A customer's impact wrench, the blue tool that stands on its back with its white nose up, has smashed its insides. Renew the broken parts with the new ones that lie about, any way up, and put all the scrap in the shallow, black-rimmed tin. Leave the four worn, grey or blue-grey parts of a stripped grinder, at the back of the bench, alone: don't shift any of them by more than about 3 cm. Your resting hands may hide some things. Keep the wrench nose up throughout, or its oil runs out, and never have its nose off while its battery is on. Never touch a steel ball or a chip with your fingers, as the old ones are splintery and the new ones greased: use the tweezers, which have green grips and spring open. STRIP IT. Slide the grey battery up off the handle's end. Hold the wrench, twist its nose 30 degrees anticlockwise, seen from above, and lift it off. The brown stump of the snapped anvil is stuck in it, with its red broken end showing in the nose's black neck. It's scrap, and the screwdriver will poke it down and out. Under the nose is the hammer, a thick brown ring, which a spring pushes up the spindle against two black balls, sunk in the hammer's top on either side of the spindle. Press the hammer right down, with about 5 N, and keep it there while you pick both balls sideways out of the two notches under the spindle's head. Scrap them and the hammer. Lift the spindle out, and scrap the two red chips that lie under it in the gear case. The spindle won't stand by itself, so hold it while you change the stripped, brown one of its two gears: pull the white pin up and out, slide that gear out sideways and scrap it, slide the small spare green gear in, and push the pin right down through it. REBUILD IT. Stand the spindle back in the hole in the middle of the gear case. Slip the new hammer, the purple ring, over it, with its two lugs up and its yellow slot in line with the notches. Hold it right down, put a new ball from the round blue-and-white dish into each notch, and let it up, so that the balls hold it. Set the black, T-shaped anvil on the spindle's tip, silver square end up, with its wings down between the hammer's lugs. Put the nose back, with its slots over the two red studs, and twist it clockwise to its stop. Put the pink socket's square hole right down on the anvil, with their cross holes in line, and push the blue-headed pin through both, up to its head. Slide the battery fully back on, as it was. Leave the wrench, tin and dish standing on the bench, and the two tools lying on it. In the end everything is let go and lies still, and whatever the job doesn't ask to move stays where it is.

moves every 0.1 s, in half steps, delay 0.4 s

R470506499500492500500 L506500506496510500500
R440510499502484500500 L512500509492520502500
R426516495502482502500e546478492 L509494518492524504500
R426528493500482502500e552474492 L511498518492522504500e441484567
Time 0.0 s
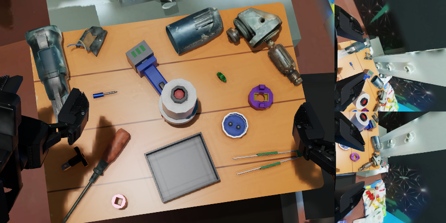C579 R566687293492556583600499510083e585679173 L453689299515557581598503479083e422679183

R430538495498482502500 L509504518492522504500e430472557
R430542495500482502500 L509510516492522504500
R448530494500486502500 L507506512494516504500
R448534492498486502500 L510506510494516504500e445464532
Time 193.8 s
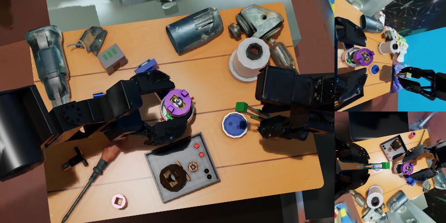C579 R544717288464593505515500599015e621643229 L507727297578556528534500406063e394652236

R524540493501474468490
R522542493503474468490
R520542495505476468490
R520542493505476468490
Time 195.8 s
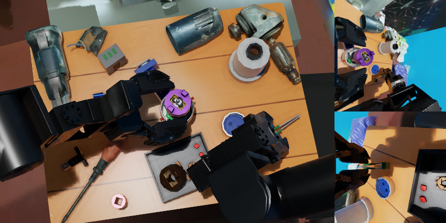C579 R556748287542587526448500585015e586645259 L507727297578556528534500406063e394652236

R502504500500500500531
R502502498500500500526
R500502498500500500511
hold
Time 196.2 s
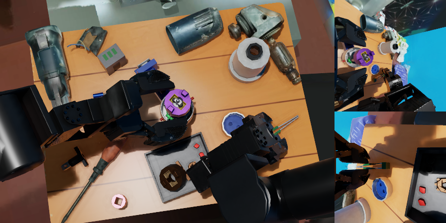C579 R556751287542587526447500585017e586648257 L507727297578556528534500406063e394652236

hold
hold
hold
hold
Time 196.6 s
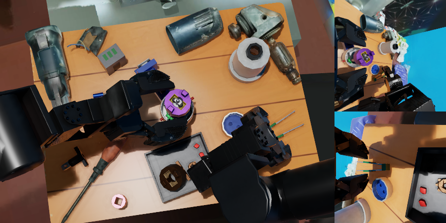C579 R557751287542587526448500585044e586648257 L507727297578556528534500406063e393651236

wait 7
R494478496 L486482495
R488458493 L472464489
R482454497497498512500 L461454488506504504500
R484462499491498522500 L460452490510510506500
R490472504489502532500 L464470490518520509500
R484476511492504538500e594488446 L468486491525526511500
R488480511492506538500 L471498485527528511500
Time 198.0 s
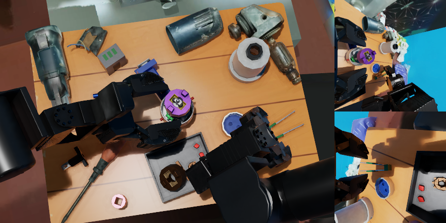C579 R555747285541588525448500585045e588645257 L503723295578556528533501406063e390648234

R484484511490506538500 L469500485527528513500
R487484515492508540500 L467504485527526513500
R489482521496510538500 L469504487527526513500
R491484520496512536500 L469508485525528513500
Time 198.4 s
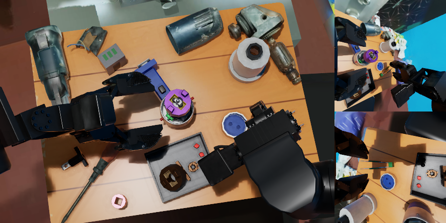C579 R554742286524595520449495586045e602641252 L497719293578558525521513403063e385642232

R491484520496514536500 L469506487527528513500
R497486522498516536507 L467506487527526513500
R497488522498518536507 L469508485525526513500
R497490520497518534511 L469508487527528513494
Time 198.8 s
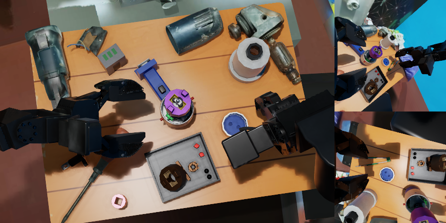C579 R551739289495599512457487589045e616639239 L490720289577561520497534406063e382638229

R497488522499520532508 L470508489527528513494
R497490520499522530508 L469508487527526515493
R499492520499524530505 L469508487527526515500
R499492520499524530509 L471506487527528513494
